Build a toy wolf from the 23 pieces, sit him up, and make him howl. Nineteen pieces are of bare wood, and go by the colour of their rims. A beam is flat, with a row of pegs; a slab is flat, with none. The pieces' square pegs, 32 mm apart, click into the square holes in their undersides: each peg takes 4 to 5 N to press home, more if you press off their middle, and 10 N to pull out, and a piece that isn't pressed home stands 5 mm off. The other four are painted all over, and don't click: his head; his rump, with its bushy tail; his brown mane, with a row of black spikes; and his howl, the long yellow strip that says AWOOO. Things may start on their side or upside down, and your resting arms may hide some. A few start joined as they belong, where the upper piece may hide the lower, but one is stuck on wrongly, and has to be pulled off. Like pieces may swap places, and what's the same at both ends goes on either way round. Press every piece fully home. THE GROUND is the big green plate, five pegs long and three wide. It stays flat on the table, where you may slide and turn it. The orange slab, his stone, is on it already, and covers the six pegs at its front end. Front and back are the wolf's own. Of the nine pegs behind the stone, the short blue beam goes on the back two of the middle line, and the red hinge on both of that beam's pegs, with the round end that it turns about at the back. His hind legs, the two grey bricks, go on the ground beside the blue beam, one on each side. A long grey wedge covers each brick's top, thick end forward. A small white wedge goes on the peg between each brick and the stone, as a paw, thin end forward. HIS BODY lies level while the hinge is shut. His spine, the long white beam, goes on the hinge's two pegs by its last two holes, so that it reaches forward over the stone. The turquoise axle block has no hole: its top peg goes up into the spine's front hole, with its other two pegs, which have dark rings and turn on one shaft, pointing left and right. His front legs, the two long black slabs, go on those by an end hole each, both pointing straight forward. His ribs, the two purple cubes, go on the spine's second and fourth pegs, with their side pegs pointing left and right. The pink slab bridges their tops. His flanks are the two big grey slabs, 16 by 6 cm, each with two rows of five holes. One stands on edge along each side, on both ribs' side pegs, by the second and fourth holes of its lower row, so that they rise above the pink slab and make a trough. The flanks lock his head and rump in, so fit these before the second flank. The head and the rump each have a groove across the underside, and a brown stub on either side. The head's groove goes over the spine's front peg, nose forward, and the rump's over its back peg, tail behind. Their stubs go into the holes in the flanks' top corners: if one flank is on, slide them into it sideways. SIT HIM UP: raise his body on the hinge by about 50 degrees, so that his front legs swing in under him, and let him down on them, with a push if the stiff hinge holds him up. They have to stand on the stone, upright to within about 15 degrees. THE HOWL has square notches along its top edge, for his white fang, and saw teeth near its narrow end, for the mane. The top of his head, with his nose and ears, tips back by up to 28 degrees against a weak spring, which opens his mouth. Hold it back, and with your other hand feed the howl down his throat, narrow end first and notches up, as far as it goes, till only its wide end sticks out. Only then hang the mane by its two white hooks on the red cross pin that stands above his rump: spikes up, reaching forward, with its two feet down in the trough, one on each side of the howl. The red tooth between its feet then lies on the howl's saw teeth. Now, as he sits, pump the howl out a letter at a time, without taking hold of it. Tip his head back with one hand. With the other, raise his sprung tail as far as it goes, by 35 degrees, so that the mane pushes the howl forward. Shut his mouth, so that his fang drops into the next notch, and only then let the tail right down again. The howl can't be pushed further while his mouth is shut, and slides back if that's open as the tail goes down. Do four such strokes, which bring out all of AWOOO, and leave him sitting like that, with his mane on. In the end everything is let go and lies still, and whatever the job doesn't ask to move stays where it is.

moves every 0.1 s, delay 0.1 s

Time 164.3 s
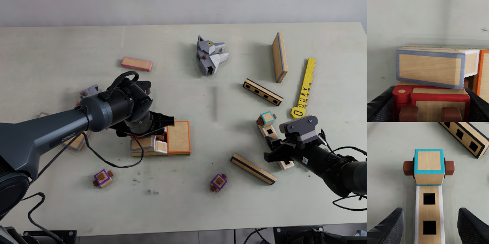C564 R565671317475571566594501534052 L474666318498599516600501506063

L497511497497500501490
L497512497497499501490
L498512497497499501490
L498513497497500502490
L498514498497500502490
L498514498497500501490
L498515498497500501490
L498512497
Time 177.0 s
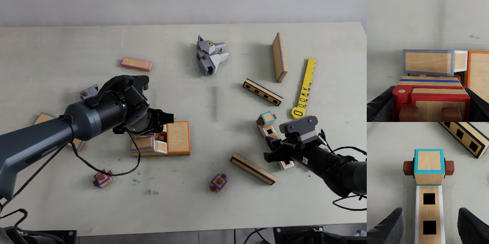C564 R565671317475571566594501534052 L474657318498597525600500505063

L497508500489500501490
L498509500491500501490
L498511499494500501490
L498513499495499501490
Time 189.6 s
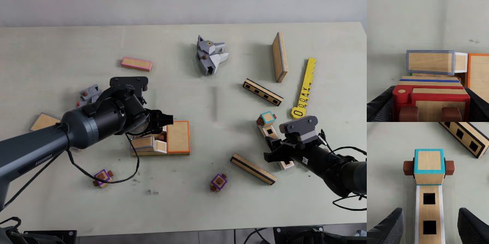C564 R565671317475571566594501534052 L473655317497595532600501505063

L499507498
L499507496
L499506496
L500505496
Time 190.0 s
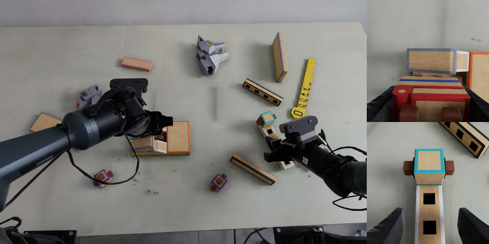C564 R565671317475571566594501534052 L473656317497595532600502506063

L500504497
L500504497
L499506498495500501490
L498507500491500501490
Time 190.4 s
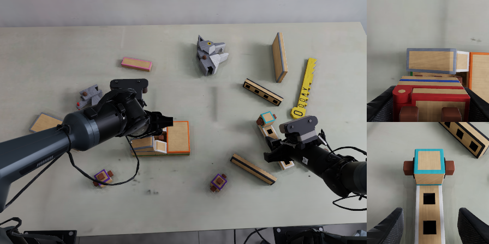C564 R565671317475571566594501534052 L473656317497595532600502506063

L498507502489500501490
L497507501487500501490
L497507501487499501490
L497507501487499501490
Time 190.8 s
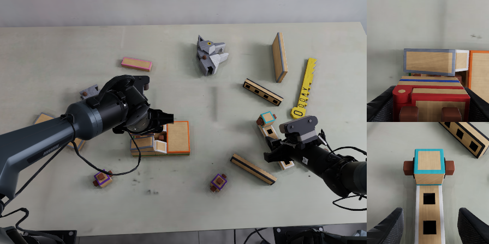C564 R565671317475571566594501534052 L474657318498597524600501504063

L498507500490499501490
L498508500493500501490
L498510499495500501490
L499510499496500500490
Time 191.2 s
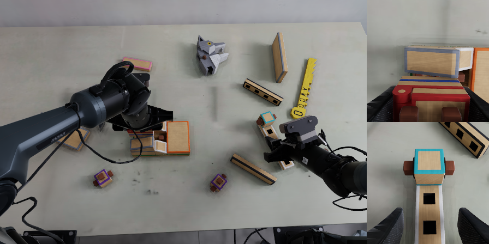C564 R565671317475571566594501534052 L473659318497599516600503504063

L500510499497499500490
L500512499
L500512499
L500513498
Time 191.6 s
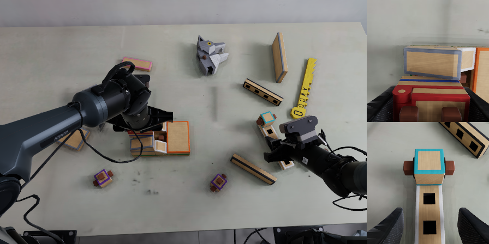C564 R565671317475571566594501534052 L473660318497599515600503504063

L500514498
L501514498
L500512498
L500512498
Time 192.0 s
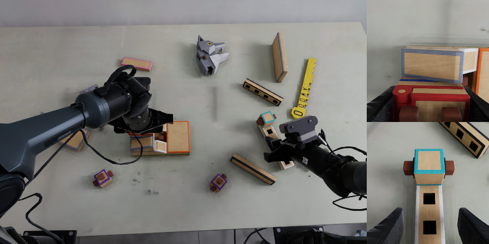C564 R565671317475571566594501534052 L473663318497599515600503504063

L499513498
L499514498
L499512498
L499512498
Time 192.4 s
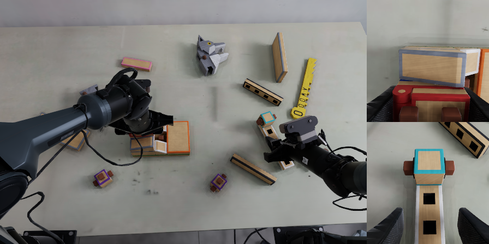C564 R565671317475571566594501534052 L473666318497599515600502504063

L499513498
L499512498
L499511498
L499510498
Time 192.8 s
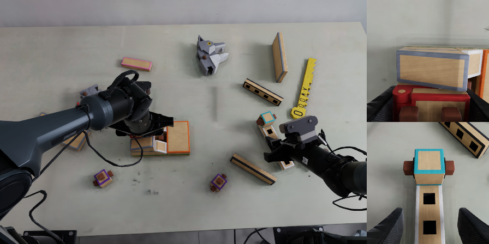C564 R565671317475571566594501534052 L473667318497599515600502505063

L499509498
L499509498
L499508498
L499508498
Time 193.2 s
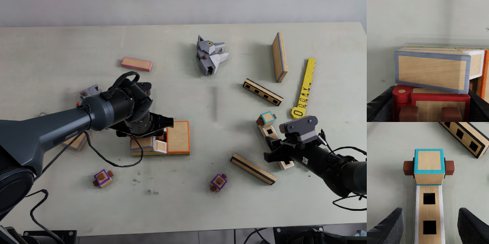C564 R565671317475571566594501534052 L473668318497599515600502505063

L499508498
L498509498
L498509498
L498508498
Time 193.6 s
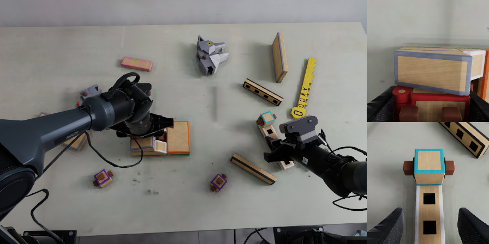C564 R565671317475571566594501534052 L473669318497599515600502505063

L498508498
L498508498
L498508498
L498507498
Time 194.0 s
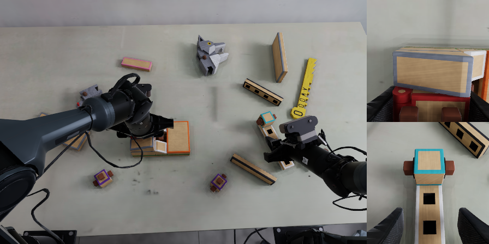C564 R565671317475571566594501534052 L474670318498599515600502505063

L498507498
L498506498
L499506498
L499506498
L499505498
L498506498
L498506498
L498506498
L499506498
L499506498
L499505498
L498505498
L498505498
L499505498
L499505498
L499505498
L498505498
L498505498
L499505498
L499505498
L499505498
L499505498
L498505498
L499500498
L499496497
L498495498
L497493499498499501490
L496494499
L497496499
L499498499
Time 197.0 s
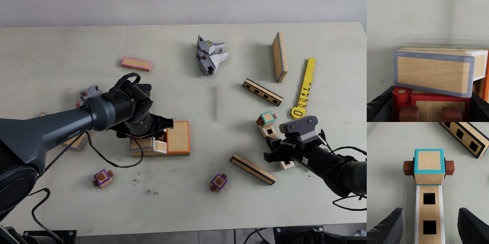C564 R565671317475571566594501534052 L473670318497599514600502505063

L500500498
L500501498
L500501499
L500502499
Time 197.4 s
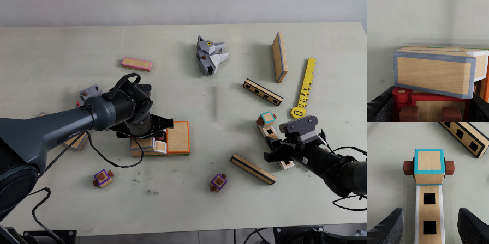C564 R565671317475571566594501534052 L473670318497599513600503505063

L499503498
L499503498
L499503498
L499502498
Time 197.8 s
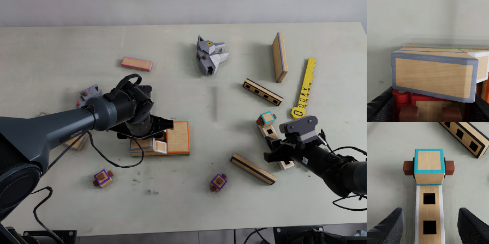C564 R565671317475571566594501534052 L473671318496599513600503505063

L499502498
L499502498
L499502498
L499501499
hold
hold
hold
L500501498
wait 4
L498504498
L497507496498499501490
L497510495
L496512494497499502490
L495514493496500502490
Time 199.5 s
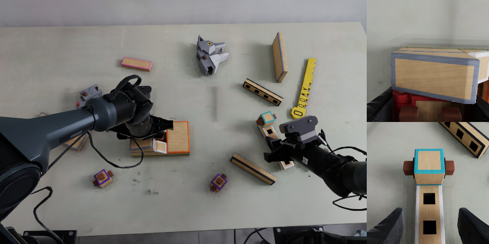C564 R565671317475571566594501534052 L473672318497599513600502506063

L495517492496500502490
L494519491495500503490
L493520490495500503490
L493522490495500504490
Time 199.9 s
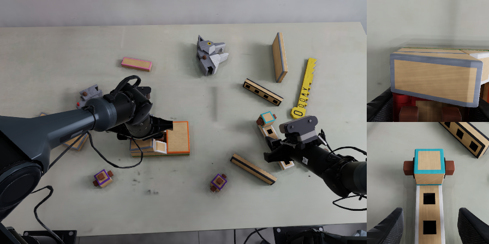C564 R565671317475571566594501534052 L473673318497599513600502506063

L492525489494500504490
L492527488494500504490
L491530487494500505490
L500500500500500500490
L500500500
L498507497
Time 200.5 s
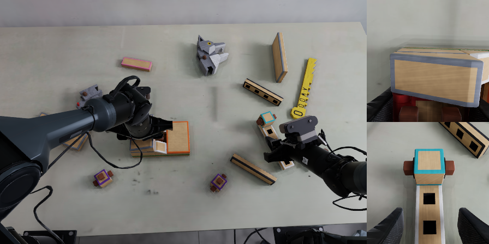C564 R565671317475571566594501534052 L473673318498599513600501506063

L497506496
L496506496
L496505496
L496504496
L496503496
L496503496
L497499498
L498495501
L499495502
L499496501
L499496501
L499497501
L499497501
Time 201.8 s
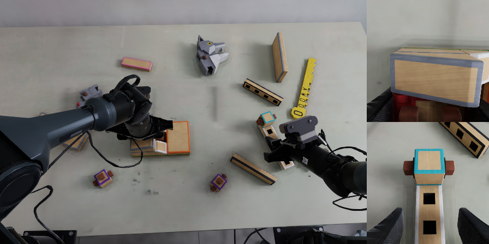C564 R565671317475571566594501534052 L473673318498599512600502506063

L499496501
L499497501
L499497501
L499497501
L499497501
L499497501
L499497501
L499497501
L499498501
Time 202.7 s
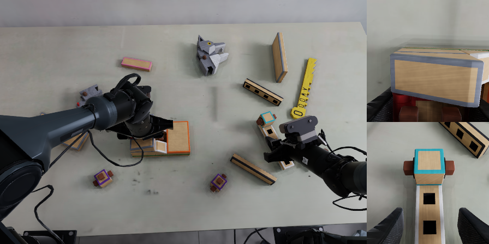C564 R565671317475571566594501534052 L473672318497599512600502506063

L499498501
L499498501
L499498500
L499498500
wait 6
L499499500500500500514
L499499500500500500509
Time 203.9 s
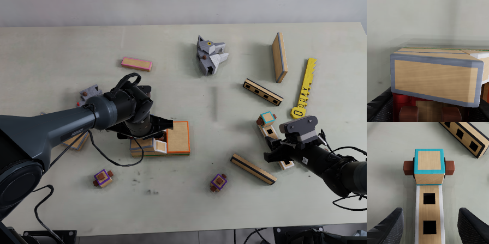C564 R565671317475571566594501534052 L473672318497599512600503506063

L499499500500499500506
L502499503
L504499503
L504499503
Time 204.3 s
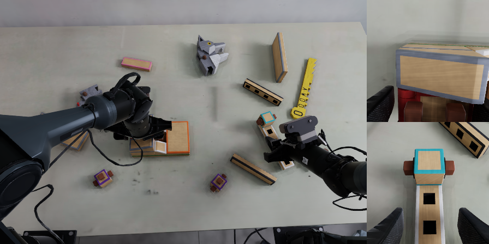C564 R565671317475571566594501534052 L472672317495599510600504506072

L505491502
L506484500502500499500
L505478499
L505473500502500498500
L506479501503500497500
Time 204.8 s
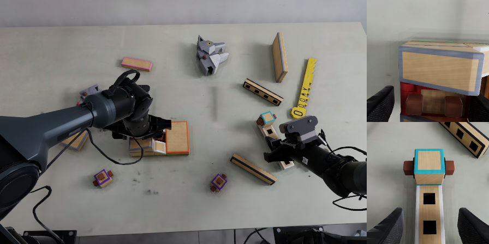C564 R565671317475571566594501534052 L471668316494599508600506506072

L507486502503500497500
L507492503503500497500
L507494504503500497500
L507494504503500497500
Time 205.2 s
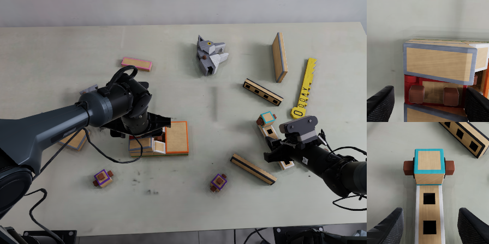C564 R565671317475571566594501534053 L471666316494599509600506506072

L507494504503500497500
L507494503503500497500
L507494504503500497500
L507494504503500497500
L507494504503500497500
L507494504503500497500
L507494504503500497500
L507495503503500497500
L506496502502500498500
L504498501
L503499501
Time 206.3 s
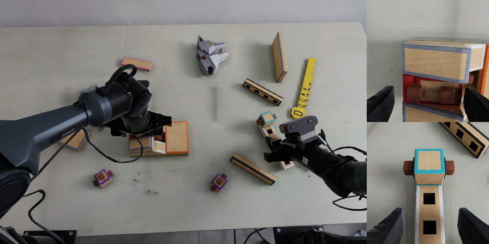C564 R565671317475571566594501534053 L472665317495599510600505506072

L503499501
L503499501
L503499501
L503499502
L503499502
L503500501
L502500500
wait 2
R497507506
R495513512501500500500
R496510513
R497506517504500500500
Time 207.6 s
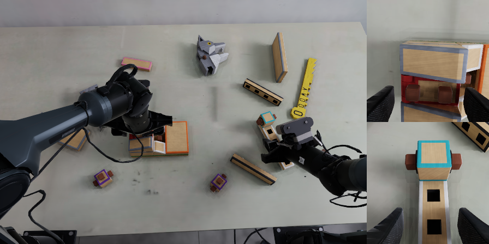C564 R564675317475573564594502534053 L472665317495599510600504506072

R496505518504499500500
R495505517504499500500
R497502514504499500500
R498501513503499500500
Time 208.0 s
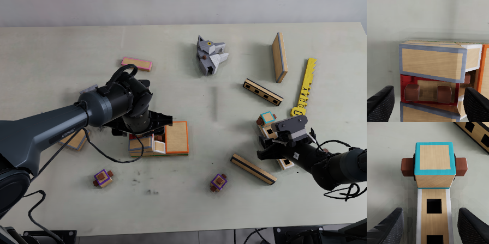C564 R563678321475572565594502535053 L473665317495599510600504506072

R498501512503499500500
R497501512503500499500
R497502512503500499500
R498502513503500500500
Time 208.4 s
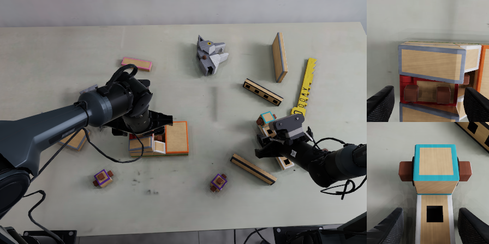C564 R562680322474572565594502535053 L473665317495599511600504506072

R499500511503500500500
R499498509503499500500
R499497507503499500500
R499497507503500500460
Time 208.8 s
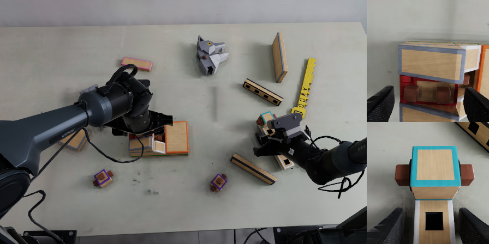C564 R562681324475572565594502535053 L473665317495599511600504506072

R500497507503500500460
R499496506503499499461
R499496506502499499469
R499497506502499500469
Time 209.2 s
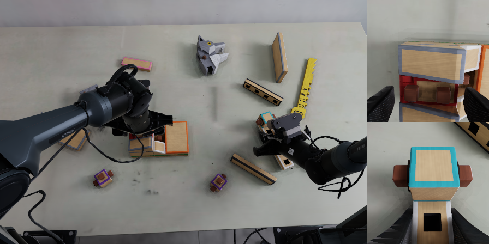C564 R562681324474571565594501535031 L473665317495599510600504506072

R500497506502500500469
R500497505
R501497506
R500497505
R500497505
R500497505
R500497505
R500497505
R500497505
R500497504
R500498503
R500498502
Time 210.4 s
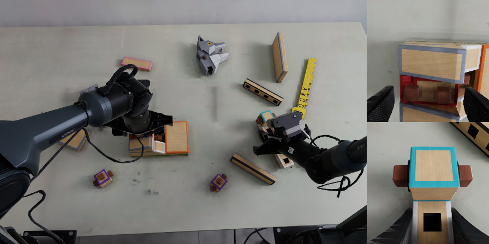C564 R562681325474571566594501535031 L473665317495599510600504506072

R500498502
R500498502
R500498502
R500499502
R500499502
R500498502
R500498502
R500499501
R500499501
R500498501
R500499501
R500499501
R499498502
R500498501
R497477501501500501490 L496489498497501498500
R494455501501499503490 L491478496494502497500
R486452502501503509490 L486483495489505493500
R480460502501506514490 L482493495485506490500
R477469502501509518490 L483501497485507487500
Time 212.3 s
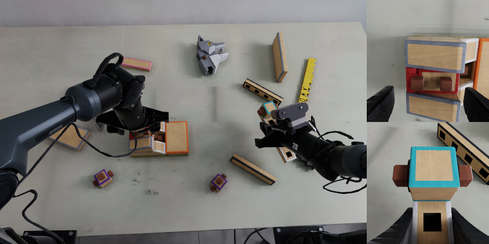C564 R559668326471567568594506534031 L471660316502600504600498504072

R476472503501510520490 L486503498486508484500
R476473502501509521490 L488503499488508482493
R476473502501509522490 L489504500490508481493
R476473501501509523490 L491504502492507480493
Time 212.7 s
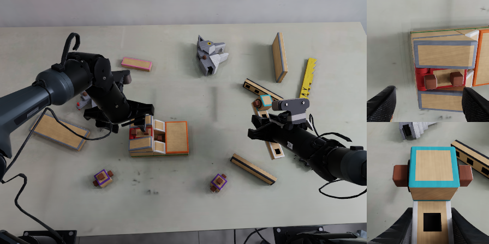C564 R551660327465561571594525525031 L466660317521597491598479499067

R476473501501508524490 L492502504495506479500
R477473499501508524490 L494497504498505478493
R477473497500507524490 L495493504500504478494
R479476496500506522490 L504484492500501480488
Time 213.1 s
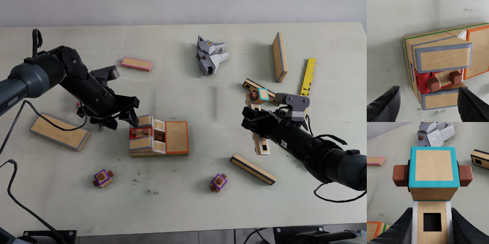C564 R543652327458551575586548516031 L464658320543590488590457495058

R482480495499505520490 L511477480499498482490
R485482495499504517490 L515473474499496484500
R485482495499504517490 L517468472500495484500
R484481495499504518490 L517467471500495484500
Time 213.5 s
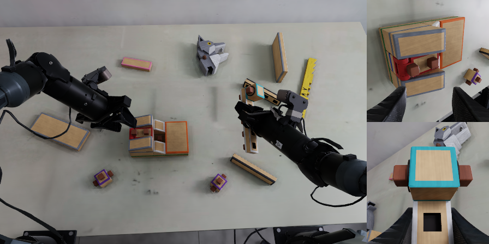C564 R537646327452543577575565511031 L467652315559580491580440498048

R486483495499503516490 L514471475500495485500
R485482495499503517490 L514471474501495484500
R483480494498502519490 L514469473502494483500
R486482494499502516490 L511474477501495486500
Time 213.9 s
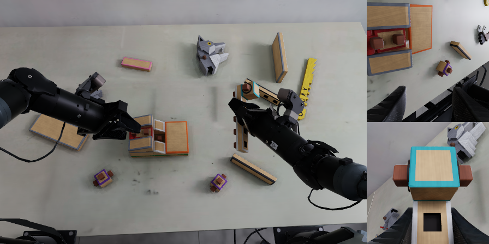C564 R531642326448535578563578506031 L471642306572570498570428503048

R485480494498502517490 L511473476502494485500
R482478494498502519490 L511471474502493483500
R486483495498502516490 L509478479502495486500
R484480495499502517490 L508477479503494485500
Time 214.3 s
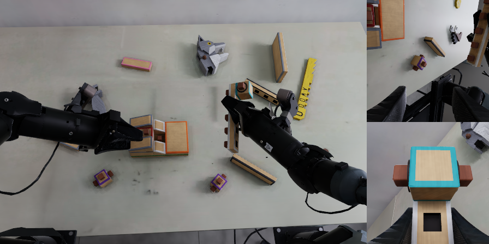C564 R526637324444529578548588502031 L475634298582557507557418506048

R481476495498502520490 L508474476504493483500
R476473494497501523490 L507472471504491481500
R473471494497502524490 L507471470504490480500
R471471493496502525490 L506473468501489480500
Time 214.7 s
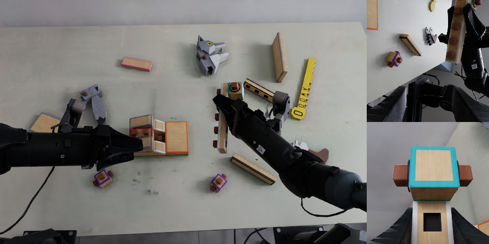C564 R519632322441521578530595497031 L477626290589542517541409508048

R470473492495502524490 L504474467498488480500
R469478490493502524490 L504475474491490489500
R467482488491502523490 L505475481485493497500
R469487485490503521490 L510476495484493502500
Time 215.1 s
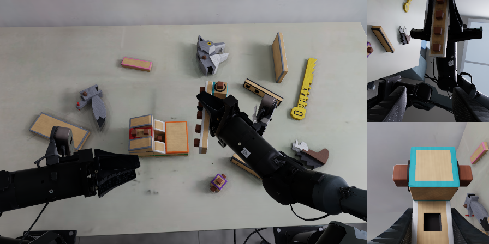C564 R508625318438511578504599489031 L479618279592527528524404515048

R472490485490503518490 L513479503487493504500
R478493487492503514490 L513482509491493505500
R483495489493503511490 L507489509495495503500
R487497490495503509490 L503496506498498502500
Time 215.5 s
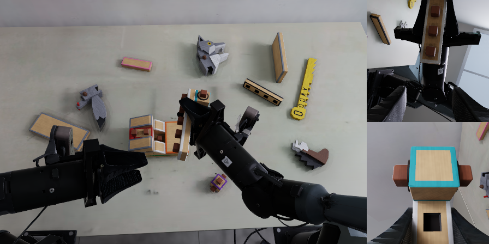C564 R499623313438509578486597478031 L483611278590533529525408529048

R490497491496502507490 L502501504
R492497493497502506490 L502501504
R493497494497501505490 L502501504
R493497494497501505490 L501500504
